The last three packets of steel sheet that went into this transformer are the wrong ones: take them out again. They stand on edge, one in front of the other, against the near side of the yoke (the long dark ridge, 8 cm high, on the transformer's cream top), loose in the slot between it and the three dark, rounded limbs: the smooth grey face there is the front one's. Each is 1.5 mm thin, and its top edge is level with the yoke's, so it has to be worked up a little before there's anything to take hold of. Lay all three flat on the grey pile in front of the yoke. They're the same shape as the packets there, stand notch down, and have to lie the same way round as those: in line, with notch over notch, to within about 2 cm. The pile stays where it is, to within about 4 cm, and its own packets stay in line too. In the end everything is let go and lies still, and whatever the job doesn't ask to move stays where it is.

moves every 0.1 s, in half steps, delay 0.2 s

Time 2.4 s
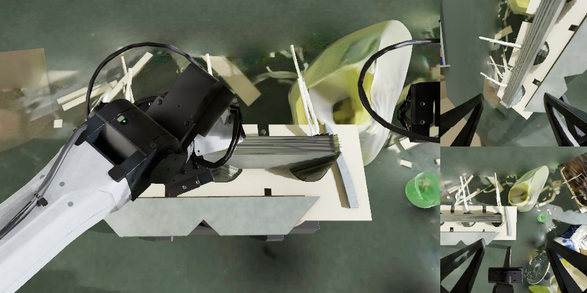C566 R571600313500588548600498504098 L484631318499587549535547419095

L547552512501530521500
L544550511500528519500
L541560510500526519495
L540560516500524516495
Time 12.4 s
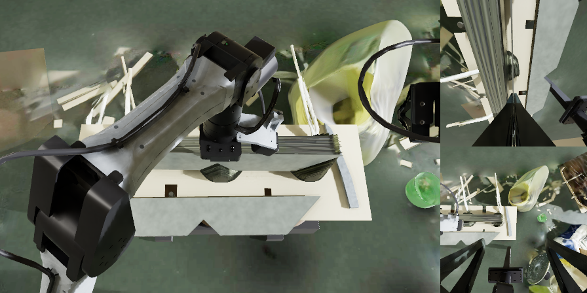C566 R571600313500588548600498504098 L498651319495600492502492400001

L487496436458498488500
L490502448468498489500
L491504450469498491500
L493500453473498490500
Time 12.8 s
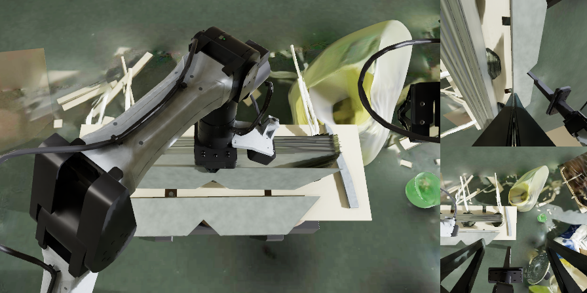C566 R571600313500588548600498504098 L495651310495596474502474403001

L492498456473496490500
L494492464478496490500
L498490473481496488500
L499490475482496490500
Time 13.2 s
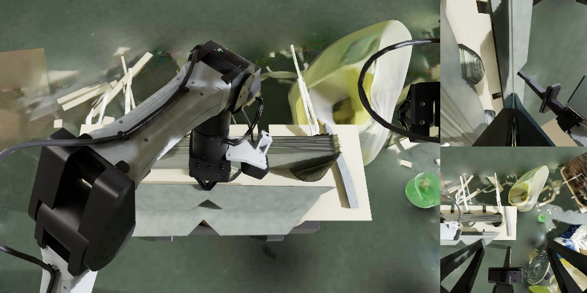C566 R571600313500588548600498504098 L493655304495592462503462408001

L498492478482496490500
L499494479483496491500
L500492481483496491500
L502496485484496493500
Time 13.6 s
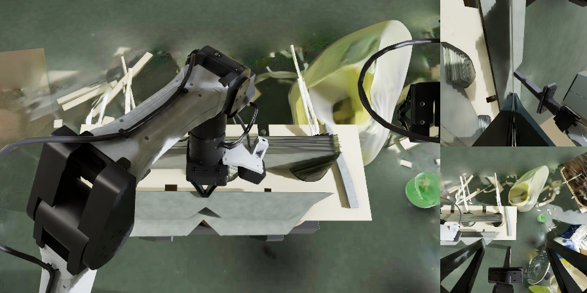C566 R571600313500588548600498504098 L493657301496590456503456410001

L503502486481496492500
L502502487483496494500
L502500487484496496500
L502494487488496496500
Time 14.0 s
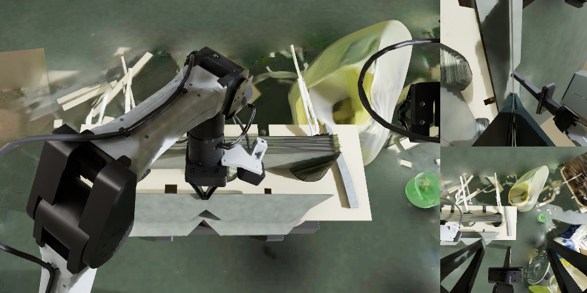C566 R571600313500588548600498504098 L493657301498589454502454411001

L503492489488496496500
L503492489488496496500
L503492489490496495500
L504494495492496495500
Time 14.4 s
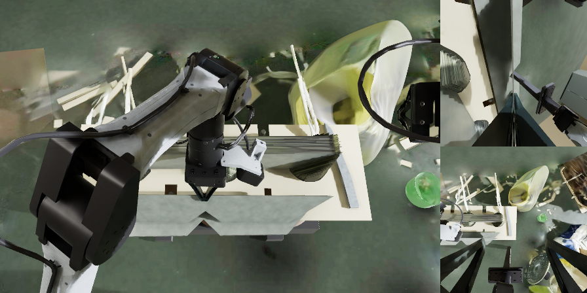C566 R571600313500588548600498504098 L492658300497588452502452412001

L503494498495498496500
L502496499
L504498502
L502496503
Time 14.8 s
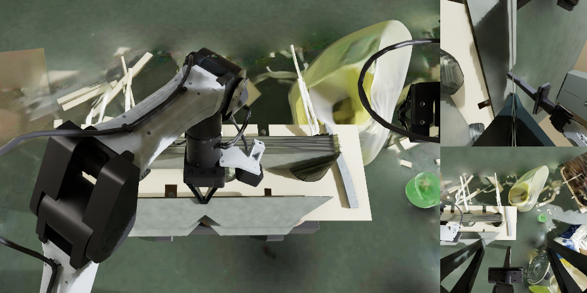C566 R571600313500588548600498504098 L492657299499585448503448415001

L502498503
L502498503
hold
hold
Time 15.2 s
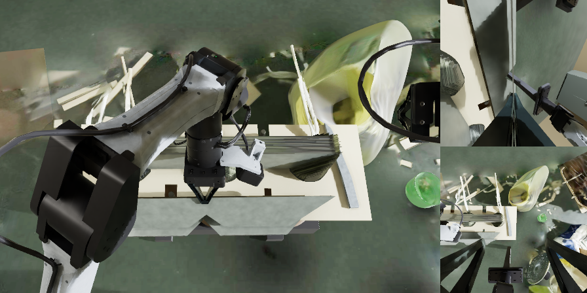C566 R571600313500588548600498504098 L493657299500585448502448415001

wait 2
L498506497
L499512494
L499512494
L498514492
L499514494500500500514
L499512494500500500511
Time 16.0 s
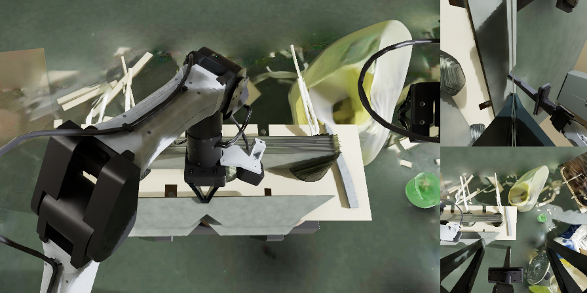C566 R571600313500588548600498504098 L493657299500585448502448415001

L499512494500500500525
L498514492501500502517
L498516492501500502527
L497512490501500502519
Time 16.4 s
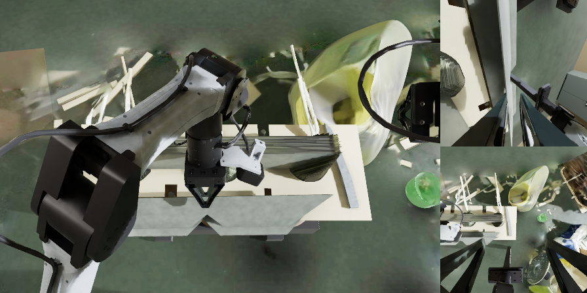C566 R571600313500588548600498504098 L493659299501585448502448415030

L499512494501500502529
L500512493503500501520
L501512495503500501529
L499514494503500501520
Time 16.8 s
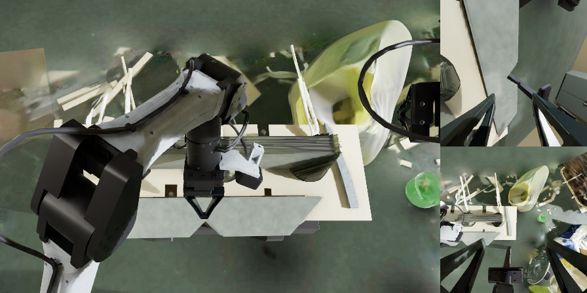C566 R571600313500588548600498504098 L493660298501585447503447415064

L500496504503500501509
L498478513
L506472517522502501500
L513480522538502501500
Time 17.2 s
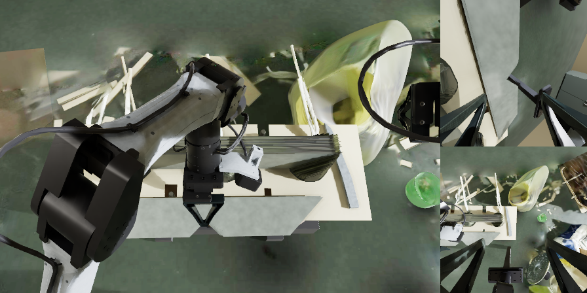C566 R571600313500588548600498504098 L492660297500584446503446416088

L510480520549502503500
L506472510552502506500
L503474510556502508500
L500482512555500509500
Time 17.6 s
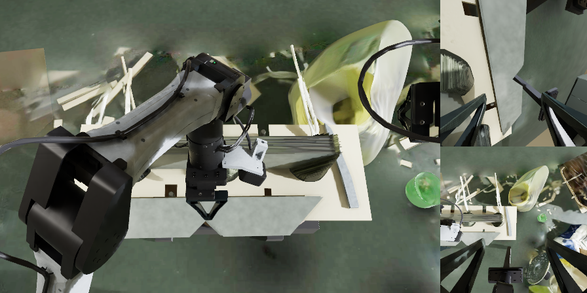C566 R571600313500588548600498504098 L495658301503591459501459409088

L498488515554498512500
L496492516554496512500
L496492516556496511500
L494492517557494510500
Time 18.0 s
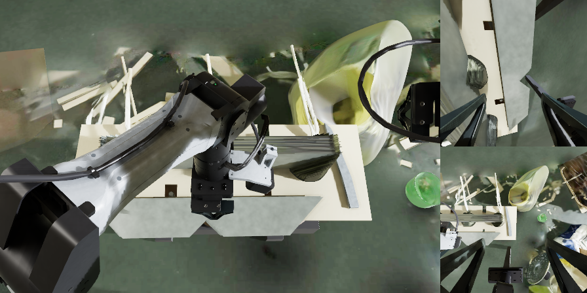C566 R571600313500588548600498504098 L497656302503599484500484401088

L495490522559494509500
L493490523559494509500
L492490526559492509500
L491490524559492509500
